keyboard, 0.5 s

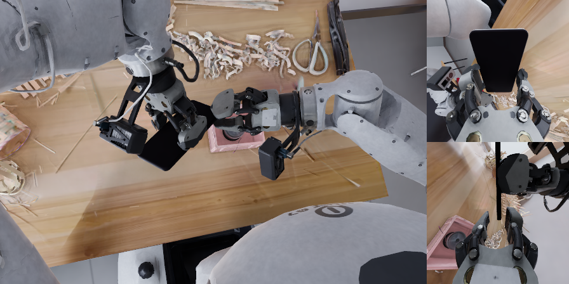R 118 678 158, -95 31 -6, -29 -79 55, 35. L 46 671 124, 33 76 -56, -69 60 41, 72. Camera 844, 16 97 16, 99 -16 0

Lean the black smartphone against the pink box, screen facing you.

R> a9 f3 s1 x5 L> x41
